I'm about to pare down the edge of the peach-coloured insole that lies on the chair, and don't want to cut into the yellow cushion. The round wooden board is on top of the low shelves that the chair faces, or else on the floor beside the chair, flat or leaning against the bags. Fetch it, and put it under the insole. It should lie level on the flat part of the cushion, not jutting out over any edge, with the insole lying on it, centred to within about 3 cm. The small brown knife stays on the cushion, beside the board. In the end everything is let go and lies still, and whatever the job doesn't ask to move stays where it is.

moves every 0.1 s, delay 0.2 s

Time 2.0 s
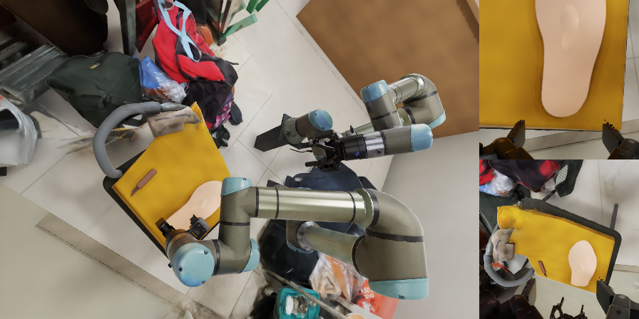C563 R623631276436575486561540432071 L527689215500600500568500427088

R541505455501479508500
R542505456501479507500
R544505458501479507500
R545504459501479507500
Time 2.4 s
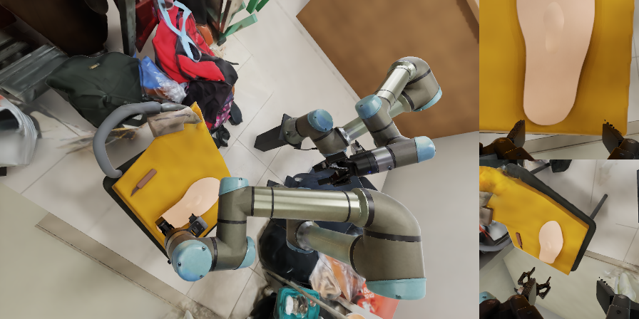C563 R639632260434569470572548450071 L527691215500600500568500427088

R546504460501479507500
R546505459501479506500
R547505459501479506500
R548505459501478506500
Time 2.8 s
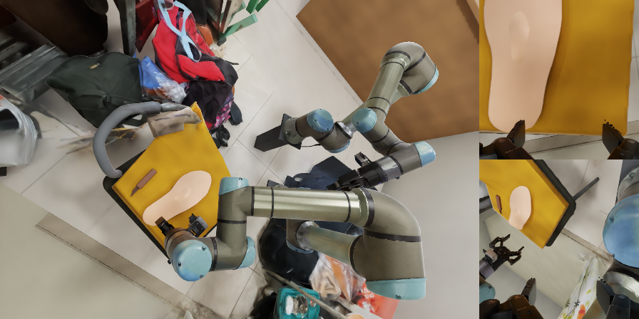C563 R656633245438564453579554471071 L527691215500600500568500427088

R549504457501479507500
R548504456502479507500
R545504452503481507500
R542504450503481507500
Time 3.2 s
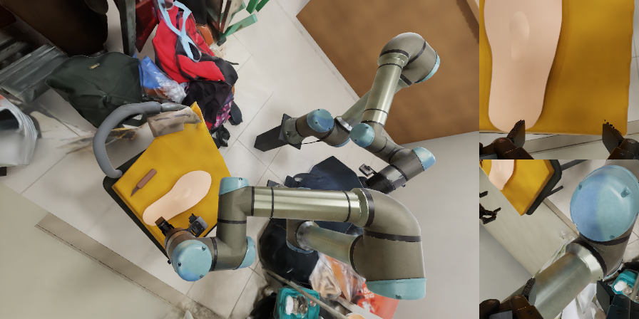C563 R674635231448559439579561493071 L527691215500600500568500427088

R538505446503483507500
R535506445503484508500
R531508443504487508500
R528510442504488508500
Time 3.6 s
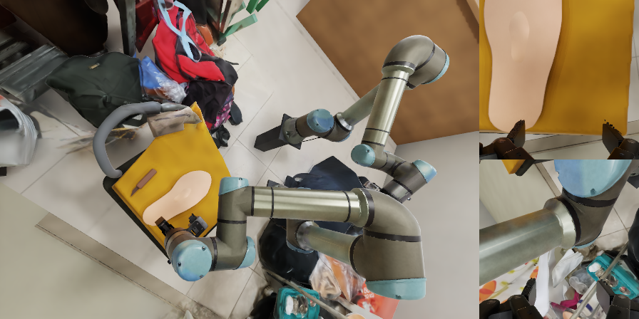C563 R689637212457558430572568512071 L527691215500600500568500427088

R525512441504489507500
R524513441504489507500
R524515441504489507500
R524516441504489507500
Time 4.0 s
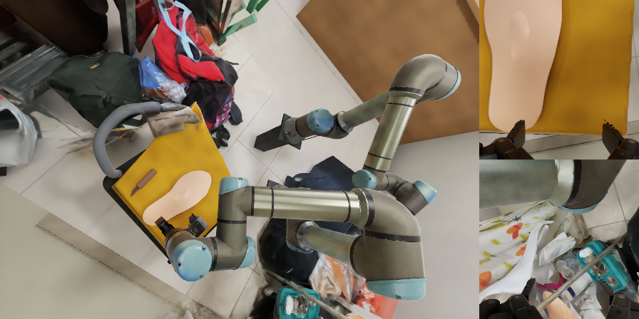C563 R700641191462557427562574526071 L527691215500600500568500427088

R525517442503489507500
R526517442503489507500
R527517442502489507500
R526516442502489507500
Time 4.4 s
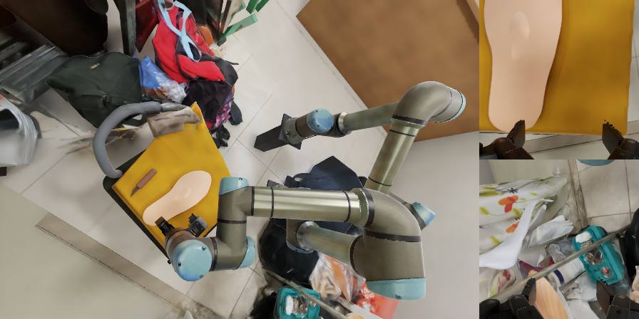C563 R709647170467557425551578536071 L527691215500600500568500427088

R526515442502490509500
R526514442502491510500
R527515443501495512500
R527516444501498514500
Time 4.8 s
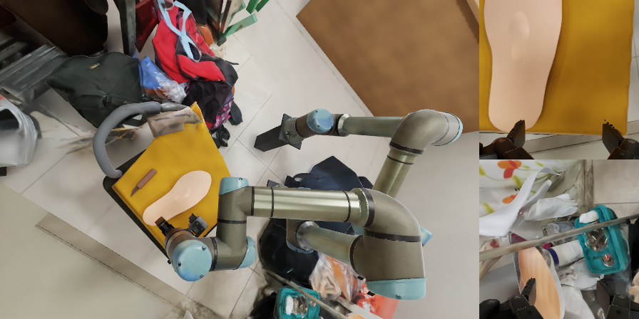C563 R719652149471555422537582544071 L527691215500600500568500427088

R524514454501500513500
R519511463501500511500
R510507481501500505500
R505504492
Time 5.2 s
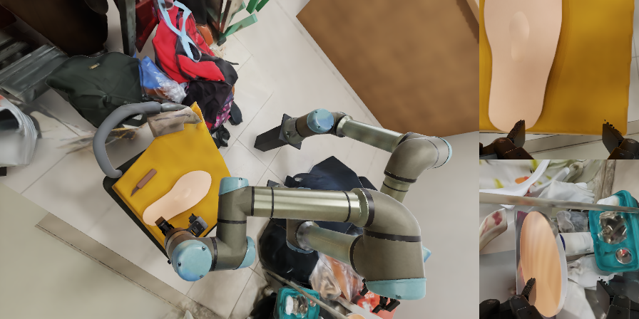C563 R728657132464550422523586545071 L527691215500600500568500427088

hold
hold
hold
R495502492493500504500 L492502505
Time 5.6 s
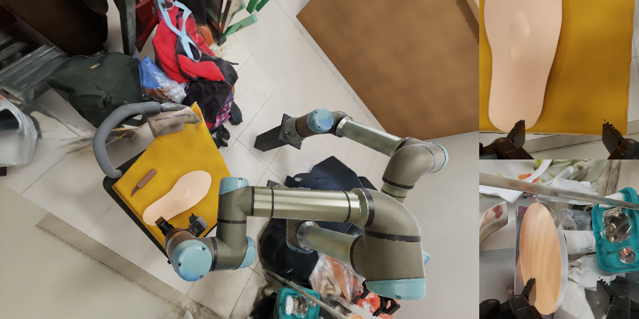C563 R730658130463550422521586545071 L527691215500600500568500427088

R490505483486501507500 L483504511
R486509477482501510500 L477506515501501500500
R486509477482501510500 L477506516
R486510477482501510500 L478506515
R486510477482501510500 L478506516500501500500
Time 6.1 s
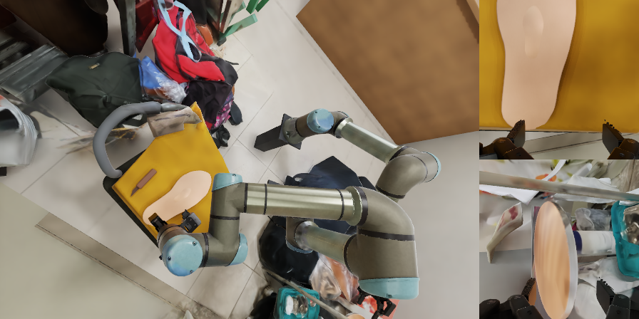C563 R726660123458530414513595527071 L520693219500600500567500426088

R485510477483501509500 L478506515
R485510478483500510500 L478506516
R491507486489500506500 L486504509
R496504494495500503500 L495502504
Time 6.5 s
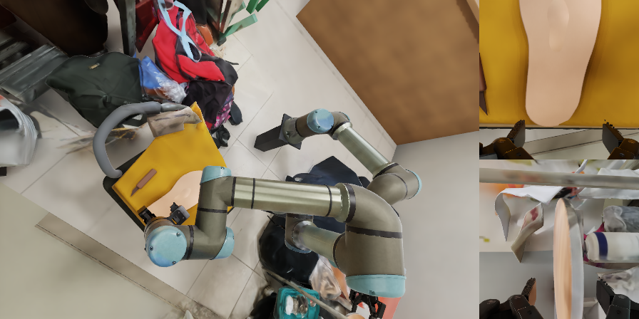C563 R721662115456504410502600504071 L512695225500600500567500425088

hold
hold
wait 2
R500501500500500500460 L500513499
R500501500500500500460 L500524499
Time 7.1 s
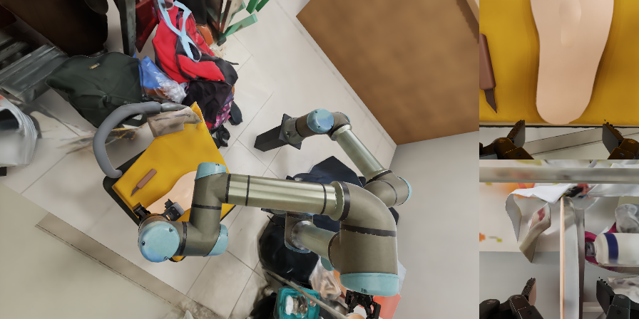C563 R720663114456499410500600499071 L510695226500600500567500425088

R500501500500500500460 L499533499
R500501500500500500460 L500533499
R500500500500500500461 L500530499
R500500500500500500473 L500527499
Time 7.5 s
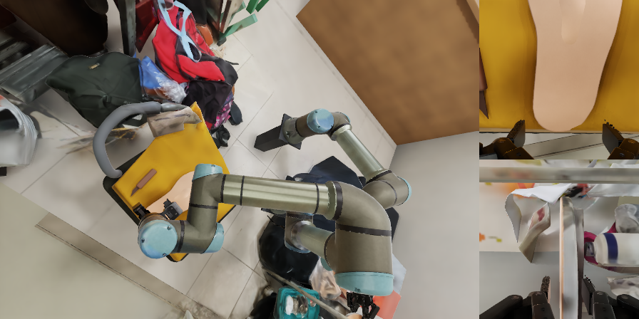C563 R720663114456499410500600499027 L510704226500600500567500425088

R500500500500500500483 L500516500
R500500500500500500483 L500508500
R500500500500500500483
hold
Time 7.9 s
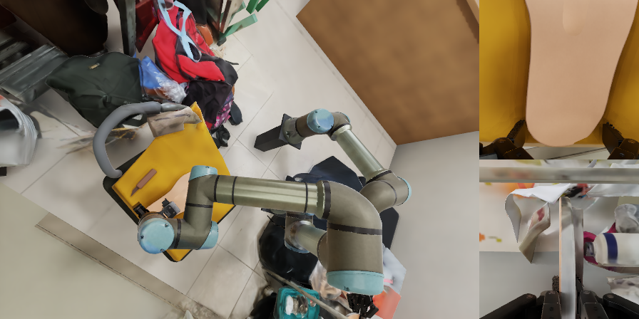C563 R720663114456499410500600499017 L510711225500600500567500426088

hold
L500500500500501500460
L500500500500501500460
L500500500500501500460
L500500500500500500460
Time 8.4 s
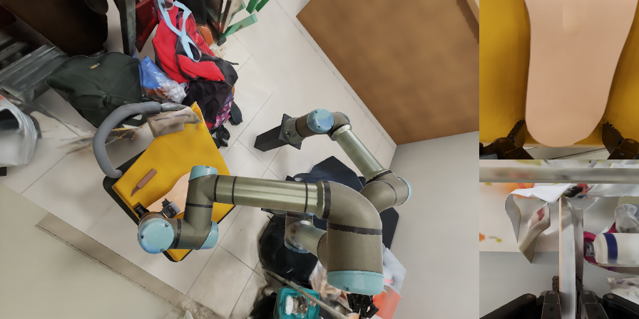C563 R720663114456499410500600499017 L510711225500600500566500425071

L500500500500500500460
L500500500500500500460
L500500500500500500460
hold
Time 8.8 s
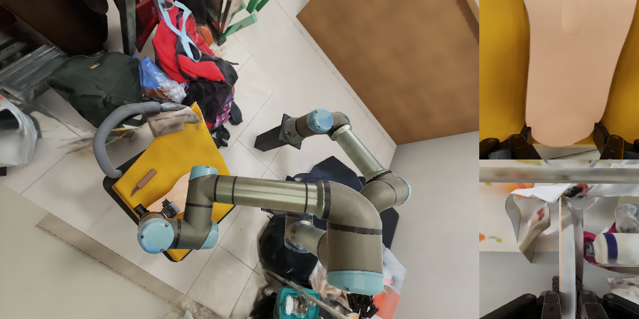C563 R720663114456499410500600499017 L510711225500600500566500425069

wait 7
R505489504 L500488500
R510478508 L500476500
R526472523501499500490 L500455500
R538473535 L500444500
R541470546504493498490 L499436500
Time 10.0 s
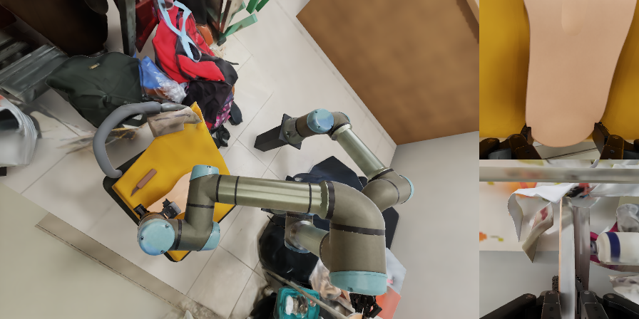C563 R724658116456500410500600500017 L510704225500600500566500425069

R533464547506488496490 L499437500
R523461551511486494490 L500437500
R519463554512489494490 L500437500
R511466559514494494490 L500436500
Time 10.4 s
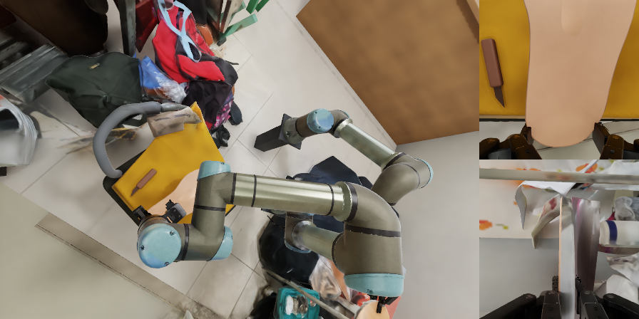C563 R736648134467509406503600509017 L510682225500600500566500425069

R507468560514497493490 L500436500
R499470561515500493490 L500436499
R496471561514501493490 L500437499
R490473561513502494490 L500437499
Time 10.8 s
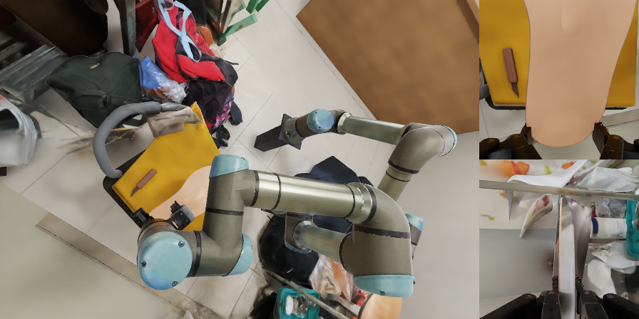C563 R738637155474530408509596528017 L510659225500600500566500425069

R489474561512503494490 L501437500
R484476561512504494490 L500447500
R482476561511505494490 L500459500
R479478561511505494490 L500480500
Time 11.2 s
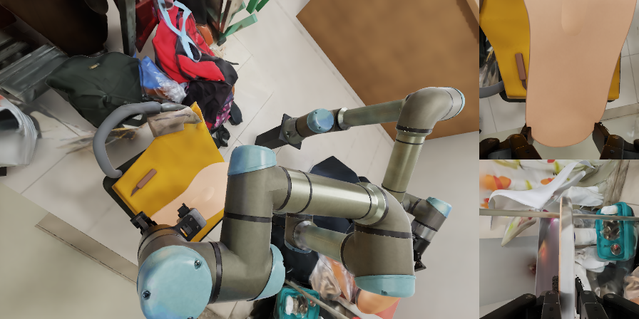C563 R733628177473547416517588544017 L510636225500600500566500425069

R479479561510505494490 L500492500
R476481561511506494490
R475482561511507495490
R473482560512508495490
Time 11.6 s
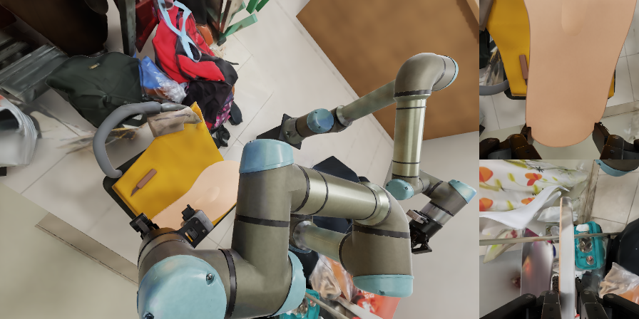C563 R725621199472560425526580554017 L510631225500600500566500425069

R472480559511508496490
R470479557512508497490
R468479556512508498490
R466478555513508499490
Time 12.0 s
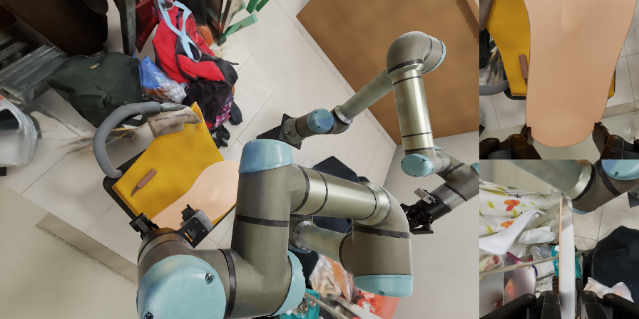C563 R714615221468572439535569563017 L510631225500600500566500425069

R465478554513508499490
R464479553513508500490
R462481552513509500490
R459485551512509501490
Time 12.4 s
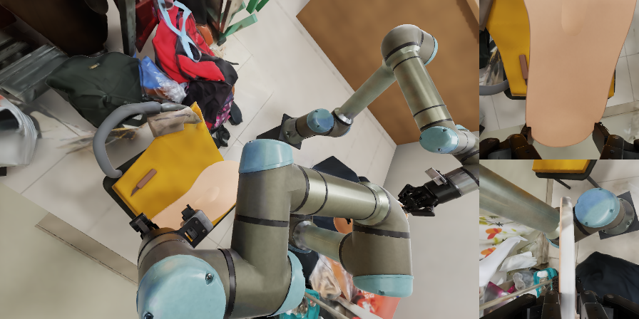C563 R701608240463582456542557570017 L510631225500600500566500425069

R456488550512509502490
R452496547510509503490
R449501545509509504490
R447511540508509504490
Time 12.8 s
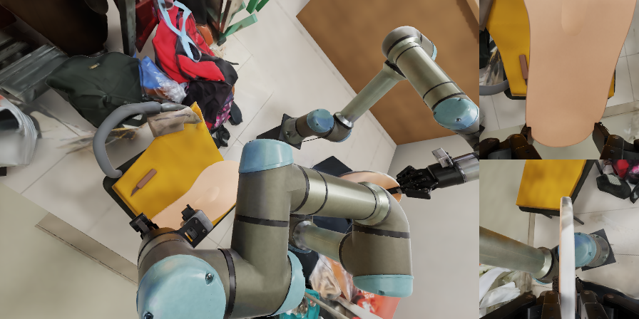C563 R684604257456586474549547573017 L510631225500600500566500425069

R447517536507508504490
R446525529505508504490
R446528526504507504490
R447534519502506504490
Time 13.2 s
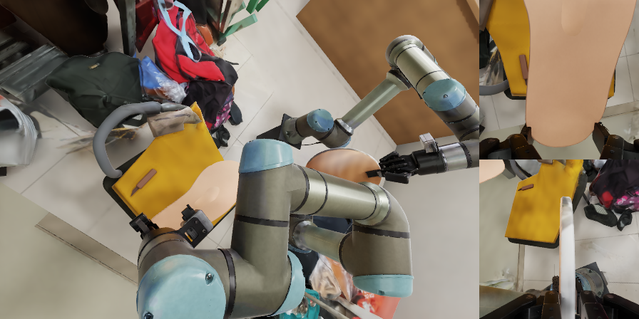C563 R664609270450585486554544572017 L510631225500600500566500425069

R448536516501505503490
R448539508498504502490
R448539504497503502490
R448539497494501502490
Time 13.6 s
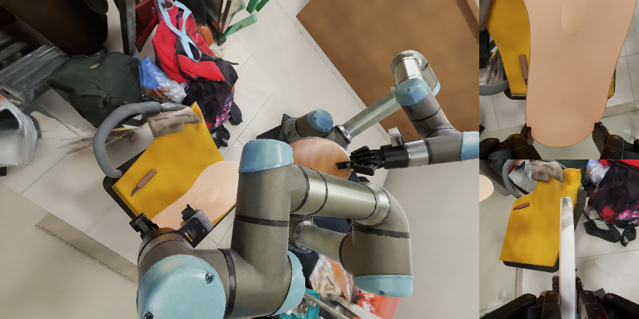C563 R644622275446584492558544569017 L510631225500600500566500425069

R447538493493499502490
R446537488491498502490
R446535486491497502490
R445533485490496502490
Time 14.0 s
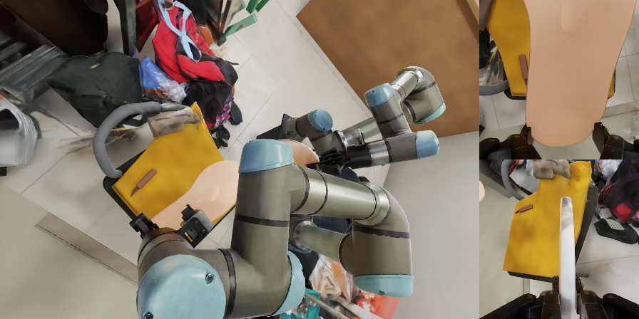C563 R625637272444581484557551565017 L510631225500600500566500425069

R444532485489495503490
R443532486488495503490
R443531486488495504490
R443531488489495503490
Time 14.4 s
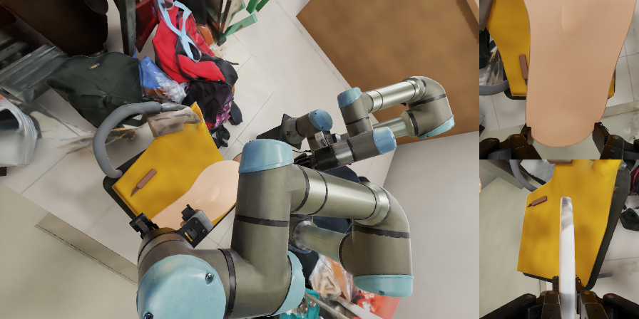C563 R605649265443576470551562560017 L510631225500600500566500425069

R443531489489495503490
R442529491488495503490
R441527491488494504490
R439521490488494504490
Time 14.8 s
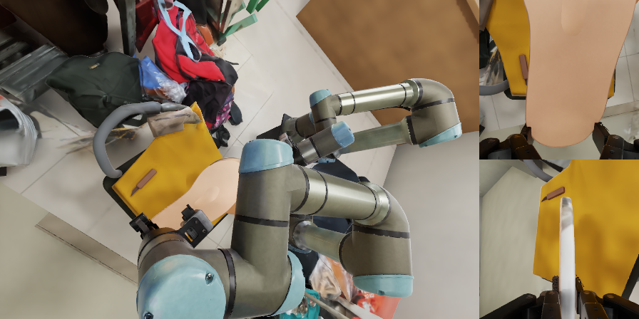C563 R584660260443569456546571553017 L510631225500600500566500425069

R438516488488494504490
R438508484489494504490
R440504481490494504490
R460512486494496503490
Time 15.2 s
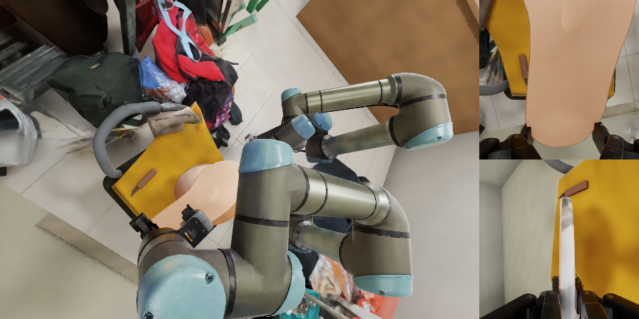C563 R562667255444559441539581544017 L510631225500600500566500425069

R479524494497498501490
R496521499
R498509500
hold
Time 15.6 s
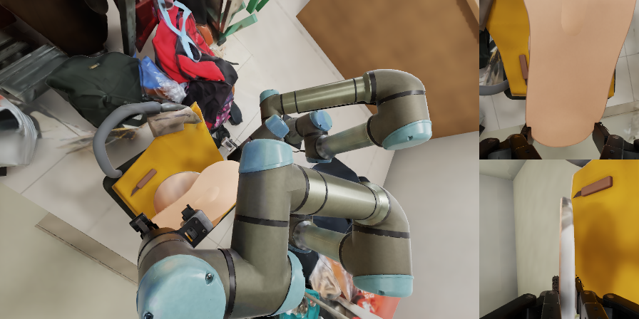C563 R551673251446555436536584541017 L510631225500600500566500425069

hold
R500508500
R500517499
R501516500
R501507500
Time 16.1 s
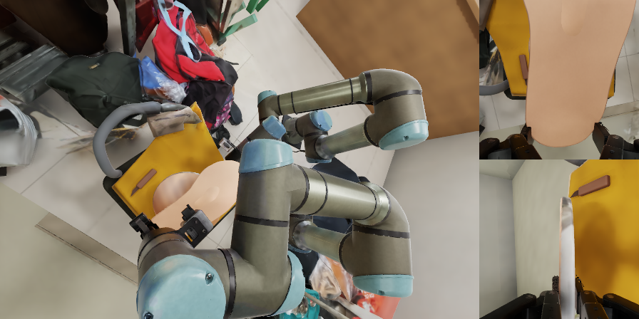C563 R551676251446555436536584541017 L510631225500600500566500425069

hold
hold
hold
R502506502500500501531
R504514505500500501531
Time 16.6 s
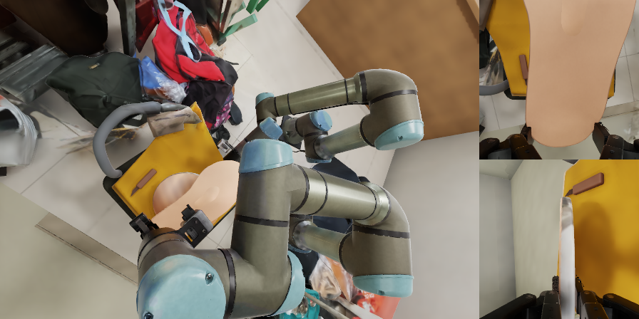C563 R551678251446555436536584541017 L510631225500600500566500425069

R507525508500500500531
R508529510500500499520
R509534510500500499509
R508536510
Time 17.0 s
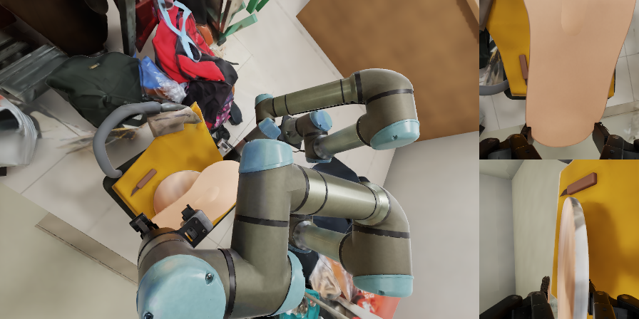C563 R553684253445554436535584541049 L510631225500600500566500425069

R507534508
R505530506
R506523507 L502511499
R509519510 L503522499
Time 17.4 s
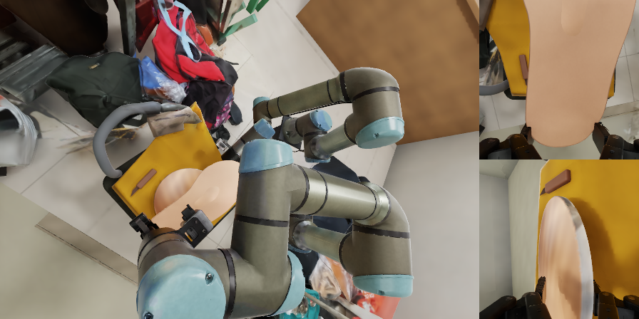C563 R556696256445554436535584541049 L510631225500600500566500425069

R513510515 L505540498
R516505517 L505548498
R519500521 L507557497
R520497523 L506556497
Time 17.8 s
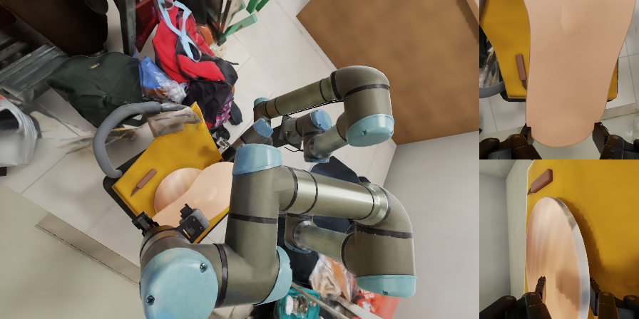C563 R560701261446554436535584541049 L511644225500600500566500425069

R527486530 L507556497
R532476536 L506556497
R536466539 L507557497
R534464539 L506557497
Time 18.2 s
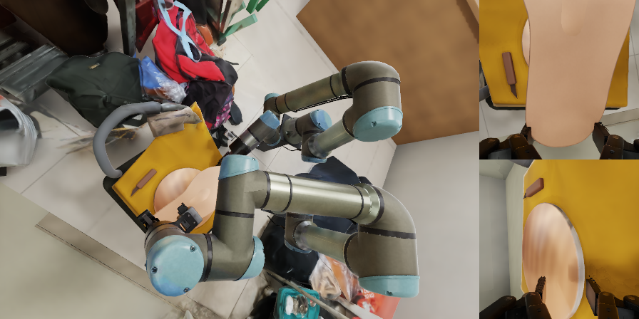C563 R569696272446554436535584541049 L514665225500600500566500425069

R533462537 L506558497
R533461536 L506558497
R527467529 L506548497
R521473523 L505538498
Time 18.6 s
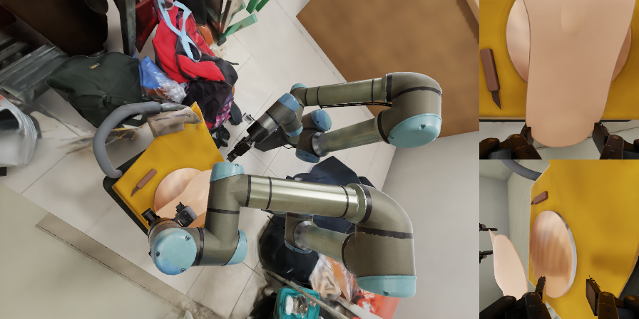C563 R580682286446554436535584541049 L516685224500600500566500425069

R511487512 L502519498
R504494505 L501509499
hold
hold
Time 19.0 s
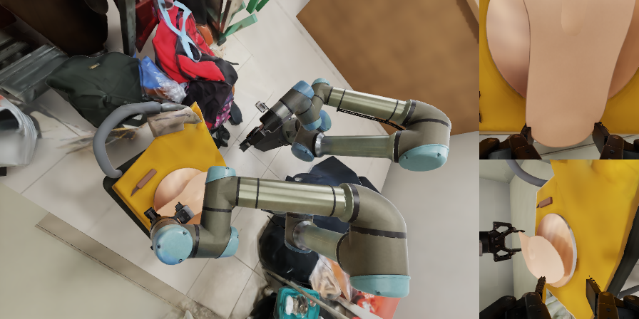C563 R586675292445554436535584542049 L517695223500600500566500425069

hold
hold
L496517500
L493535500
L494537500
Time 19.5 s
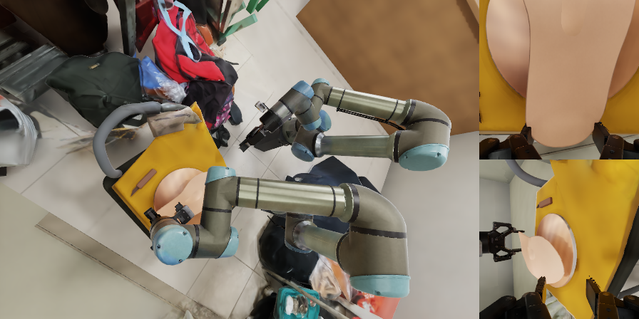C563 R585676292445554436535584541049 L517696223500600500566500425069

L498526500
L500511500
L500505500
hold
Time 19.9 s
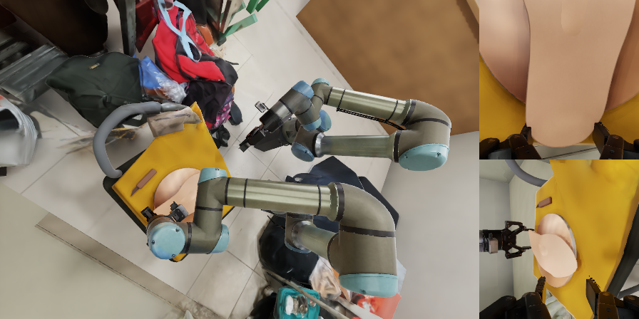C563 R585676292446554436535584541049 L516707223500600500566500425069

hold
L500500500500500500519
L500499500500500500519
L500488500500500500519
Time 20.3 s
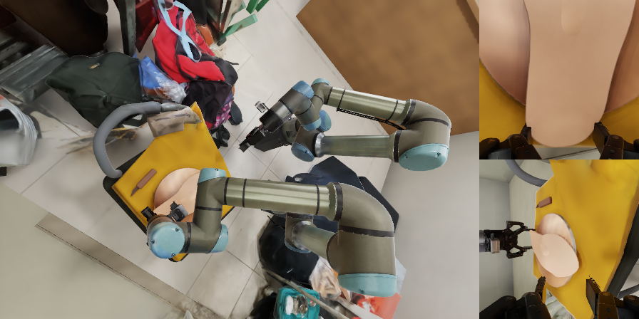C563 R585676292446554436535584541049 L516707223500600500566500425069

L500478500500500500515
L499458500
L499448500
L499440500
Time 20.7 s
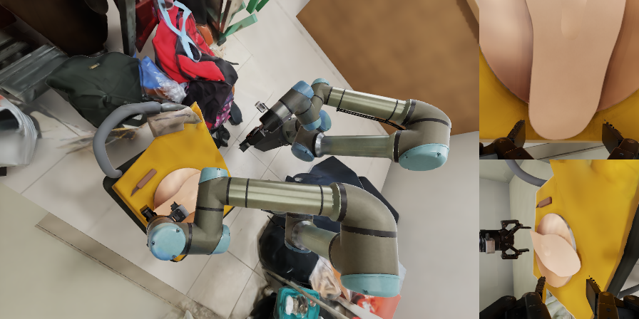C563 R585676292446554436535584541049 L516700223500600500566500425087

L500441500
L500450500
L500460500
L500479500
